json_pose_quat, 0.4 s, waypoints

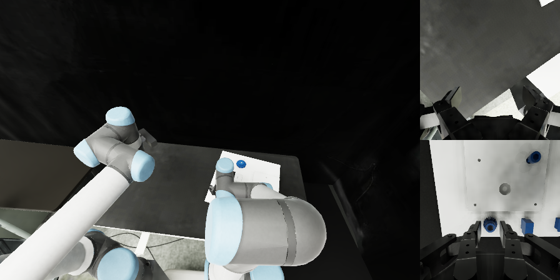R 358 -109 39, 0 0 -100, -27 -96 0, 27. L 336 247 307, 3 0 -100, -68 -74 -2, 85. Camera -127 -43 964, 70 1 -71, 3 -100 3
{"right": {"position": [0.358, -0.109, 0.039], "rotation": [0.002, 0.991, -0.136, -0.002], "gripper": 0.027}, "left": {"position": [0.336, 0.247, 0.307], "rotation": [0.006, -0.932, 0.363, -0.012], "gripper": 0.085}}

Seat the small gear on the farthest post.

{"right": {"position": [0.346, -0.157, 0.101], "rotation": [0.001, 0.991, -0.136, -0.001]}, "left": {"position": [0.335, 0.247, 0.307]}}
